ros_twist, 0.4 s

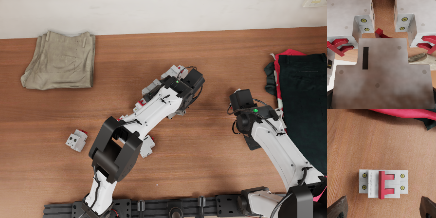R 234 -300 104, 9 -48 -87, -98 -21 1, 72. L 406 56 121, 55 48 -68, -65 76 1, 76. Camera 28 24 904, 36 0 -93, -4 -100 -1

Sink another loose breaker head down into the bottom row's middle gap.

right_twist: {linear: {x: 0.000, y: 0.000, z: 0.000}, angular: {x: 0.00, y: 0.00, z: 0.00}}
right_gripper: {position: 0.070}
left_twist: {linear: {x: 0.002, y: 0.007, z: -0.038}, angular: {x: 0.03, y: -0.09, z: 0.06}}
left_gripper: {position: 0.065}
